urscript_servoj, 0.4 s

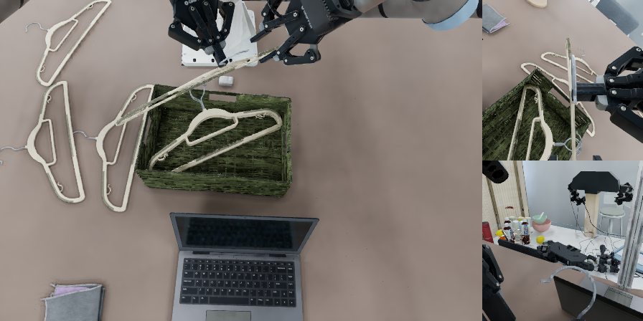R joints 19 -55 121 -68 58 -321, 461 -6 400, 77 43 -47, 48 -88 -1, 3. L joints -51 -126 -109 -122 -145 -36, 432 69 397, -8 -67 -74, -77 -43 47, 37. Camera 855 -11 824, -42 7 -91, 5 100 5
servoj([0.3373, -0.9596, 2.1063, -1.1848, 1.0048, -5.6001]) # right
rq_move(247) # right
servoj([-0.8964, -2.2013, -1.8996, -2.1266, -2.5263, -0.6296]) # left
rq_move(149) # left

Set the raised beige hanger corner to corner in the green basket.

servoj([0.3364, -0.9609, 2.1076, -1.1860, 1.0041, -5.5985]) # right
rq_move(254) # right
servoj([-0.8028, -2.2291, -1.8288, -2.1919, -2.4288, -0.6430]) # left
rq_move(161) # left
